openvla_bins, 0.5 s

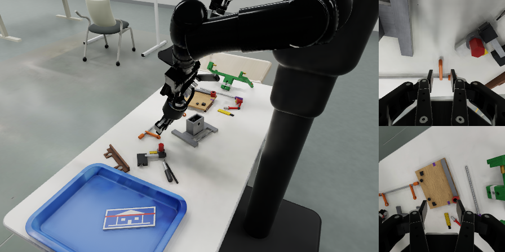R 82 -336 1196, -28 82 49, 73 -15 66, 53. L -106 13 1010, -40 55 74, -54 51 -67, 34. Camera 677, 1 -80 -60

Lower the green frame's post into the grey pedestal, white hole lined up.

128 128 128 128 128 128 149 127 129 129 128 128 128 94
